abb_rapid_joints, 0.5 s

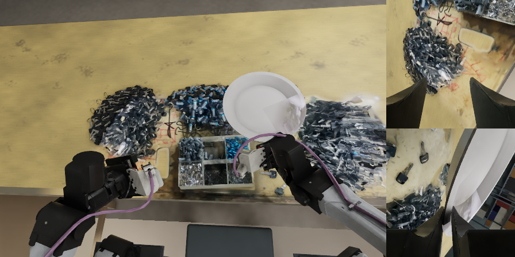R joints 36 77 45 -4 16 -79, 352 -150 165, 78 24 -58, 55 17 82, 9. L joints -15 44 58 -55 11 61, 218 248 258, 66 -38 -65, -75 -29 -60, 54. Camera 0 0 904, 45 13 -88, 6 -99 -12
T_ROB_R: MoveAbsJ [36.2,77.1,44.6,-4.4,15.8,-78.9], vmax, fine, tool0;
T_ROB_R: g_MoveTo 8.7;
T_ROB_L: MoveAbsJ [-15.3,43.7,58.2,-55.5,10.7,60.8], vmax, fine, tool0;
T_ROB_L: g_MoveTo 53.9;

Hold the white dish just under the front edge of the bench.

T_ROB_R: MoveAbsJ [43.0,55.1,31.6,-14.0,-7.5,-95.8], vmax, fine, tool0;
T_ROB_R: g_MoveTo 0.0;
T_ROB_L: MoveAbsJ [-24.3,36.6,47.2,-51.1,18.9,92.8], vmax, fine, tool0;
T_ROB_L: g_MoveTo 40.5;
